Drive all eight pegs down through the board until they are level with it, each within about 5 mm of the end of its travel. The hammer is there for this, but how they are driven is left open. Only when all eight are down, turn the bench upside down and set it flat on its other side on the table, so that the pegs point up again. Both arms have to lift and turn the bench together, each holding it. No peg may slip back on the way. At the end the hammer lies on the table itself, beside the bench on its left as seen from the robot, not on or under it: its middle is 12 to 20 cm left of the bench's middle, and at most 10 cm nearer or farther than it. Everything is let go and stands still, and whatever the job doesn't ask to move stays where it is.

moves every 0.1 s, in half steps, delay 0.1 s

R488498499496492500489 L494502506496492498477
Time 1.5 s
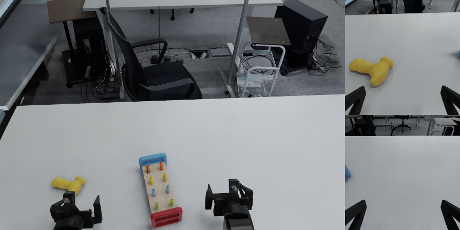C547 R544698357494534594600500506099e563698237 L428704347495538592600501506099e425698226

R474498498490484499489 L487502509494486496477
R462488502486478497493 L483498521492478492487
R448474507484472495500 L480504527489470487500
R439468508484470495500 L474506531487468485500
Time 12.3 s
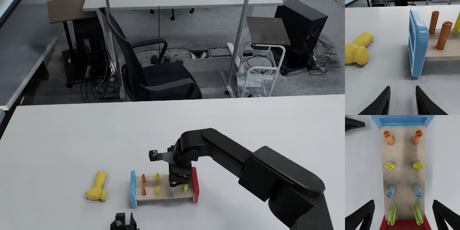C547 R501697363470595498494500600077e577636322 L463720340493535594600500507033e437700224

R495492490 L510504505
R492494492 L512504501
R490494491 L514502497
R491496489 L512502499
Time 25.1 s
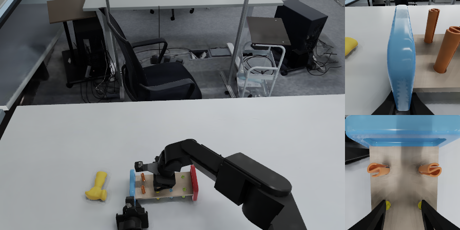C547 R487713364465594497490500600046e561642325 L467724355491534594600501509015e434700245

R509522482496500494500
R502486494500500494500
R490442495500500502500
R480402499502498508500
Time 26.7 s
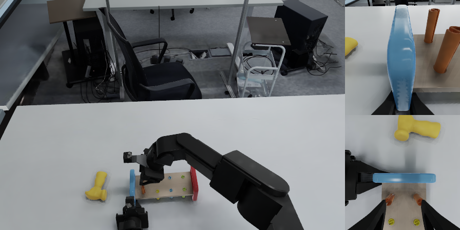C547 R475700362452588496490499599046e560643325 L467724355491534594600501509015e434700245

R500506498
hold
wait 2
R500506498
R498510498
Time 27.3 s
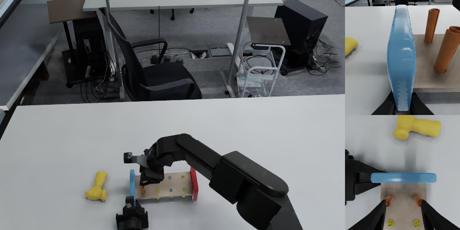C547 R475701362452588496490500600046e560643325 L467724355491534594600501509015e434700245

R500520496
R502528494
R509550486496500498500
R513572481492502496500
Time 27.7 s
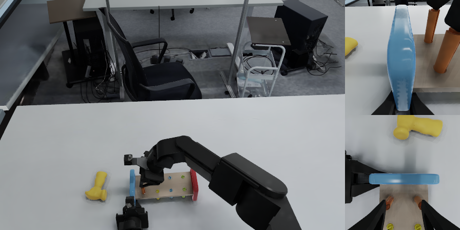C547 R474704362451587496489499599046e559644324 L467724355491534594600501509015e434700245

R513570479492502494500
R513576477492502492500 Le489498509
R513580475492500492500 Le487498511
R513582475493500490500 L504502498
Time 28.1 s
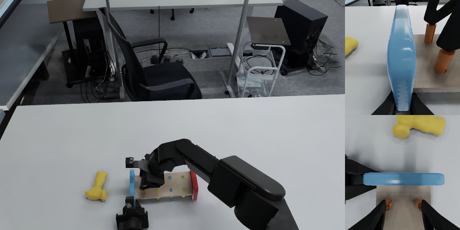C547 R474709362449586496490499599046e558646324 L467724354491534594600500509015e434700245

R516574473493500490500
R516564473492500492500
R516562471490500491500
R511530479494500492500
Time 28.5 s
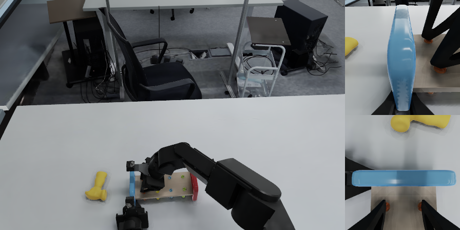C547 R474713362449586495491500600046e556647324 L467724354491534594600500509015e433699246

R505502488498500492500
R502486492500498496500
R500458494 L500500500500500500509
R500430502
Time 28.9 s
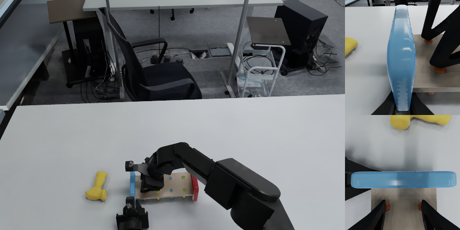C547 R475713362453588495491501600046e556647324 L468724354492534594600501509015e432699246

R502418508506498502500e526484502 Le491498510
R507436512510508507500e541500492 Le491498510
R512464501509516513500
R529492478509520513500
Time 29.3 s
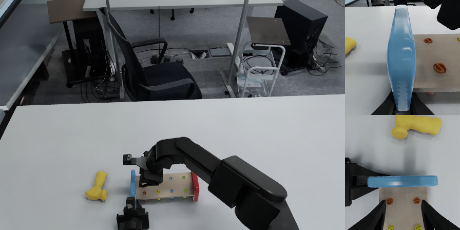C547 R475703362451587499495498600046e561647322 L468724354492534594600500508015e431699247

R536506464509526515500
R537502458511526515500
R530492460513526517500
R526488461513526517487
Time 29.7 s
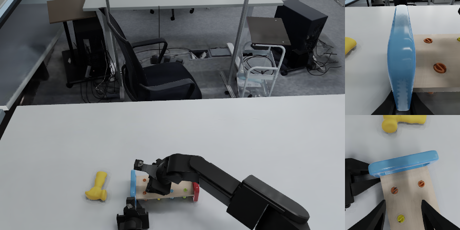C547 R481705359447584513514494599046e573655315 L468724354492534594600500508015e431699247

R530494462511526517487
R534496464511526515493
R538496466511528515500
R536494468513528515500
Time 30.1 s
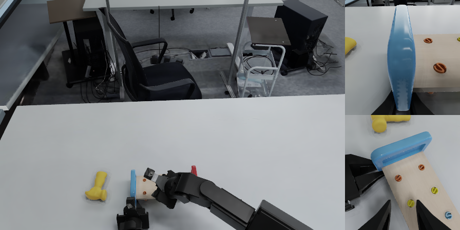C547 R488706353444576534539487591033e583666301 L468724354492534594600500508015e431699247

R536498468511528515500
R536498470511528515500e527540423
R540500474511528515500e523538423
R539502476511530517500 Le491498510
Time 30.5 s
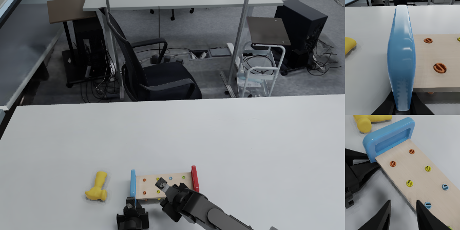C547 R495708349447567552559485579033e589674287 L468724354492534594600500508015e431699247

R543504482511530513500 Le491498510
R543506484509530513500
R543506488511530513500
R543508490511530513500
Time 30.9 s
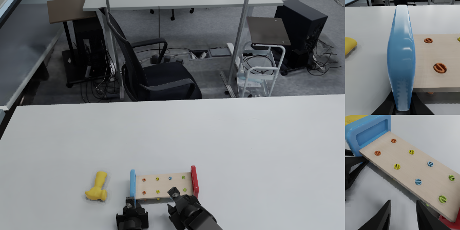C547 R503711346455557568577485562033e590681274 L468724354492534594600500508015e430699248

R541510490509530515500
R534508496511530517500
R534510498511530515500
R536516500509532513500
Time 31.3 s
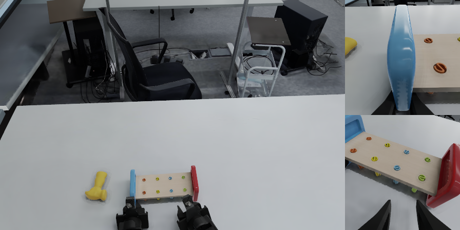C547 R511712345466547582590489543033e589685262 L468724354492534594600501508015e430699248

R542522500507532512500
R542526502507532512500
R540526502507530512500
R526520502504520508500
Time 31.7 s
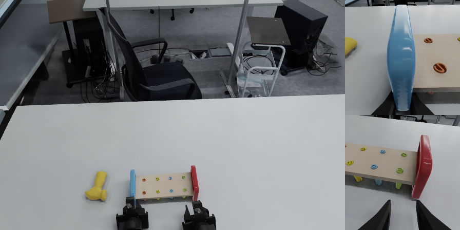C547 R518714346479538590597495524033e585689254 L468724354492534594600501509015e430699248

R520518499500514506500
R522512503504516506500
R516514509500512504500e481510487
R504518508
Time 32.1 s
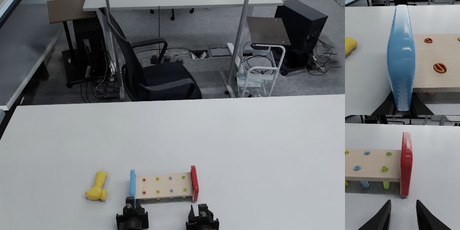C547 R523717346490533594599499511033e581692250 L468724354492534594600501509015e430699248

R503512514
R505510516
R503508520
R501506520
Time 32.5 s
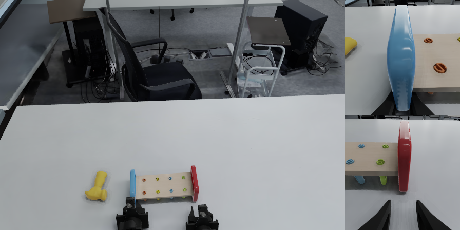C547 R523721347491535593600499510033e579693249 L468724354492534594600501508015e430699248

R501496520
R501492516
R501490514
R501490514
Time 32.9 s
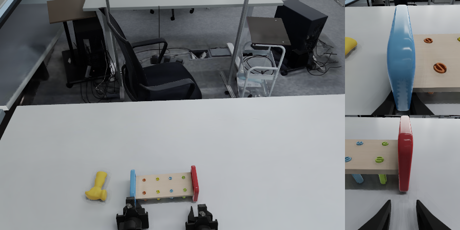C547 R523722348491536593600499510033e579693250 L468724354492534594600501508015e430699248

R501490514
R501490514
R501492510
R502498504
hold
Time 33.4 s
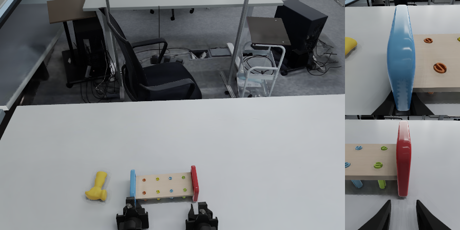C547 R523721349491535593600500509033e578693251 L468724354492534594600501508015e430699248

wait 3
R497500520
R496502538
R496498534
R498502526
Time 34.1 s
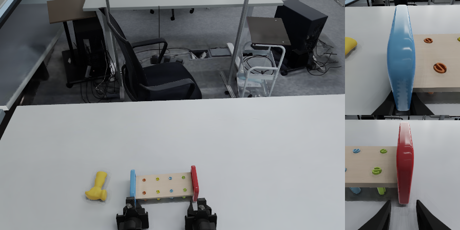C547 R522721354491534593600500510033e577693254 L468724354492534594600501508015e430699248

R499512520
R499510522
R501504520
R499506516
